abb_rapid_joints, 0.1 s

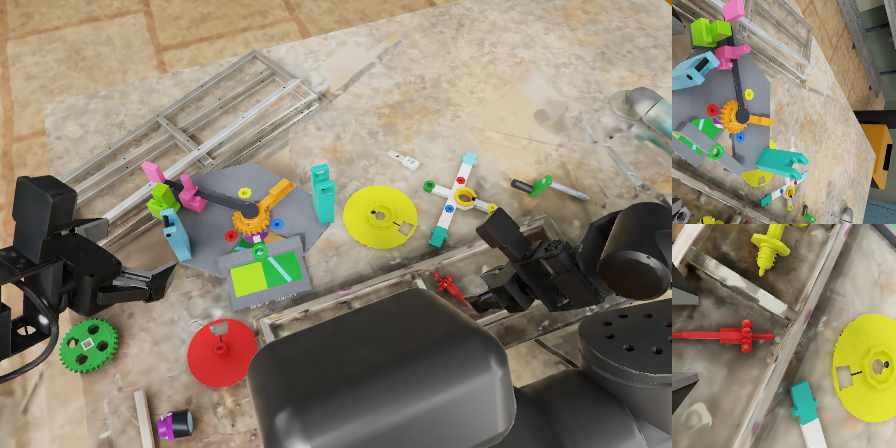R joints -56 -106 89 -141 -82 31 -12, 252 -320 63, 37 25 -90, 47 -88 -5, 52. L joints 27 90 46 -140 99 44 -2, 378 161 327, 49 -65 -58, -80 -60 -1, 106. Camera 12 44 877, 48 -18 -86, -35 -94 0
T_ROB_R: MoveAbsJ [-55.6,-105.9,89.4,-141.3,-82.2,31.0,-12.3], vmax, fine, tool0;
T_ROB_R: g_MoveTo 51.9;
T_ROB_L: MoveAbsJ [27.4,90.4,46.1,-140.3,99.2,44.4,-2.1], vmax, fine, tool0;
T_ROB_L: g_MoveTo 106.2;

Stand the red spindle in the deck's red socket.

T_ROB_R: g_MoveTo 51.4;
T_ROB_L: MoveAbsJ [27.3,89.7,46.2,-140.9,99.3,44.6,-1.7], vmax, fine, tool0;
T_ROB_L: g_MoveTo 106.6;
